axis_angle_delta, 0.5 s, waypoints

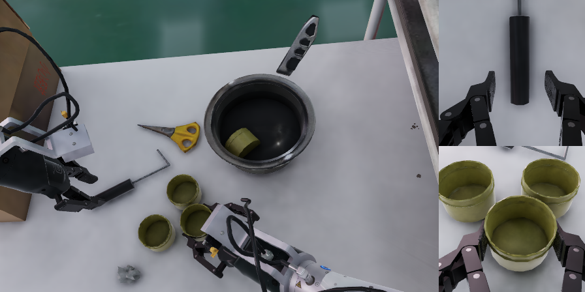R 331 161 22, 44 75 -49, 86 -50 1, 62. L 379 367 48, 13 -22 -97, -86 -50 0, 50. Camera 149 -2 701, 44 17 -88, 8 -99 -15

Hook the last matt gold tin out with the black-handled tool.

right position: -0.3 0.4 0.0; rotation: 0.82 0.44 0.35 0.4; gripper: 5.0
left position: -0.1 0.0 0.0; rotation: 0.35 0.29 -0.89 0.2; gripper: 5.0
